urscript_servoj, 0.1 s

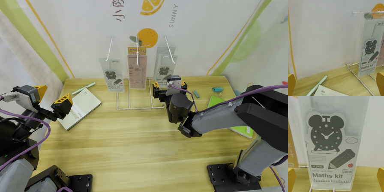R joints 49 107 36 66 49 0, 370 -99 151, 100 0 -5, 0 -100 6, 93. L joints 29 44 12 32 52 0, 279 333 232, 92 -40 1, -40 -92 0, 92. Camera -13 54 620, 56 -7 -83, -7 -100 3
servoj([0.8489, 1.8721, 0.6360, 1.1591, 0.8499, 0.0018]) # right
rq_move(1) # right
servoj([0.4976, 0.7740, 0.2166, 0.5649, 0.9089, -0.0013]) # left
rq_move(1) # left

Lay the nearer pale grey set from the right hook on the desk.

servoj([0.8412, 1.8658, 0.6417, 1.1781, 0.8072, -0.0051]) # right
rq_move(0) # right
rq_move(0) # left
